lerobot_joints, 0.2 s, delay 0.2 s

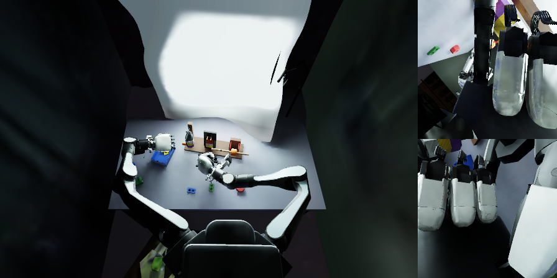R joints -27 -87 49 -105 -33 -25, 419 52 102, 30 -14 -94, -37 -93 2, 43, tips 42 110 74, 46 41 80, 22 79 11, 36 77 -2, 48 77 -19. L joints 49 -63 112 65 -75 50, 511 343 92, 26 6 -96, 23 -97 0, 48, tips 18 -110 82, 19 -36 84, 16 -73 18, 32 -72 8, 49 -71 -4. Camera -127 50 1248, 51 3 -86, 6 -100 0
{"right_j1.pos": -27.2, "right_j2.pos": -87.0, "right_j3.pos": 49.1, "right_j4.pos": -104.8, "right_j5.pos": -33.2, "right_j6.pos": -24.7, "right_grip.pos": 45, "right_thumb_x.pos": 42.4, "right_thumb_y.pos": 110.2, "right_thumb_z.pos": 73.8, "right_index_x.pos": 45.6, "right_index_y.pos": 41.3, "right_index_z.pos": 80.2, "right_middle_x.pos": 22.5, "right_middle_y.pos": 78.7, "right_middle_z.pos": 10.9, "right_ring_x.pos": 35.7, "right_ring_y.pos": 77.5, "right_ring_z.pos": -2.4, "right_little_x.pos": 47.5, "right_little_y.pos": 76.5, "right_little_z.pos": -19.0, "left_j1.pos": 49.3, "left_j2.pos": -63.1, "left_j3.pos": 111.7, "left_j4.pos": 65.5, "left_j5.pos": -75.2, "left_j6.pos": 49.7, "left_grip.pos": 51, "left_thumb_x.pos": 17.9, "left_thumb_y.pos": -109.9, "left_thumb_z.pos": 82.3, "left_index_x.pos": 19.3, "left_index_y.pos": -35.9, "left_index_z.pos": 84.3, "left_middle_x.pos": 15.6, "left_middle_y.pos": -73.1, "left_middle_z.pos": 17.9, "left_ring_x.pos": 32.0, "left_ring_y.pos": -72.2, "left_ring_z.pos": 7.6, "left_little_x.pos": 48.7, "left_little_y.pos": -71.3, "left_little_z.pos": -3.6}

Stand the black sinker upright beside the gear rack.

{"right_j1.pos": -31.9, "right_j2.pos": -105.6, "right_j3.pos": 62.1, "right_j4.pos": -112.2, "right_j5.pos": -46.4, "right_j6.pos": -28.2, "right_grip.pos": 26, "right_thumb_x.pos": 42.5, "right_thumb_y.pos": 110.1, "right_thumb_z.pos": 73.8, "right_index_x.pos": 45.6, "right_index_y.pos": 41.3, "right_index_z.pos": 80.2, "right_middle_x.pos": 22.5, "right_middle_y.pos": 78.7, "right_middle_z.pos": 10.9, "right_ring_x.pos": 35.7, "right_ring_y.pos": 77.5, "right_ring_z.pos": -2.4, "right_little_x.pos": 47.5, "right_little_y.pos": 76.5, "right_little_z.pos": -19.0, "left_j1.pos": 49.3, "left_j2.pos": -63.1, "left_j3.pos": 111.7, "left_j4.pos": 65.5, "left_j5.pos": -75.2, "left_j6.pos": 49.7, "left_grip.pos": 58, "left_thumb_x.pos": 18.1, "left_thumb_y.pos": -109.1, "left_thumb_z.pos": 82.2, "left_index_x.pos": 19.4, "left_index_y.pos": -36.6, "left_index_z.pos": 84.2, "left_middle_x.pos": 15.6, "left_middle_y.pos": -73.1, "left_middle_z.pos": 17.9, "left_ring_x.pos": 32.0, "left_ring_y.pos": -72.2, "left_ring_z.pos": 7.6, "left_little_x.pos": 48.7, "left_little_y.pos": -71.3, "left_little_z.pos": -3.6}
